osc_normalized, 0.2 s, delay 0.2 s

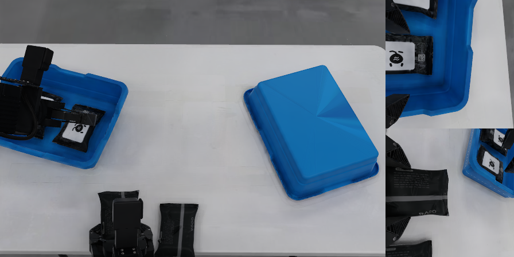R 297 143 56, 56 30 -78, 16 -96 -25, 72. L 555 277 69, 43 -24 -87, -23 -96 15, 93. Camera 129 -21 845, 46 2 -89, 5 -100 0

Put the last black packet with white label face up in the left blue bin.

[0.065, -0.045, 0.113, 0.220, 0.012, -0.011, 0.40, -0.077, -0.112, 0.101, -0.227, 0.015, -0.005, -0.72]
